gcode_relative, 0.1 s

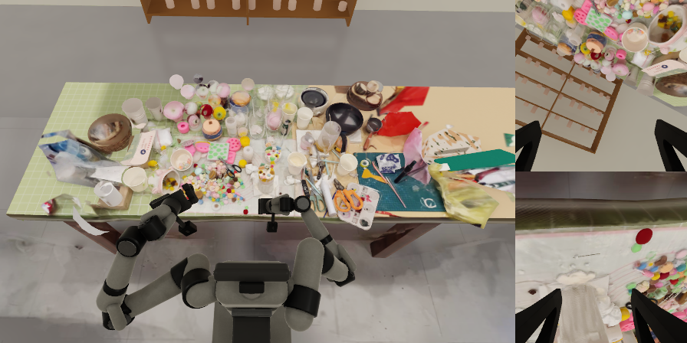R 387 -54 98, 31 26 -91, -10 97 24, 57. L 273 241 473, 78 -1 -63, -30 87 -39, 89. Camera -143 -7 1348, 50 -1 -87, 1 -100 1

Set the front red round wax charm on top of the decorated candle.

T1 G91 G1 X1.6 Y6.6 Z-2.0 A-0.3 B0.2 C-0.1 S57.9
